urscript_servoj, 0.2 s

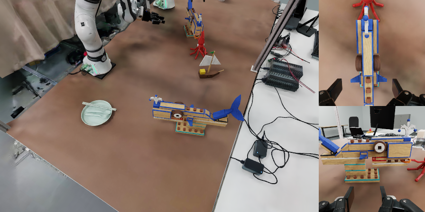R joints 46 24 40 -139 -125 109 152, 200 47 146, 78 55 -30, 58 -82 0, 50. L joints -48 1 8 -117 -3 119 17, 425 161 287, -1 -5 -100, -83 -56 4, 88. Camera 838 -1160 901, -28 50 -82, 88 48 -1
servoj([0.7974, 0.4208, 0.7048, -2.4302, -2.1873, 1.9018, 2.6505]) # right
rq_move(111) # right
servoj([-0.8410, 0.0175, 0.1340, -2.0423, -0.0481, 2.0822, 0.3017]) # left
rq_move(1) # left

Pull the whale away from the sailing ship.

servoj([0.7906, 0.4363, 0.7099, -2.4221, -2.1906, 1.8967, 2.6459]) # right
rq_move(110) # right
servoj([-0.8429, 0.0227, 0.1327, -2.0096, -0.0255, 2.0537, 0.2699]) # left
rq_move(0) # left
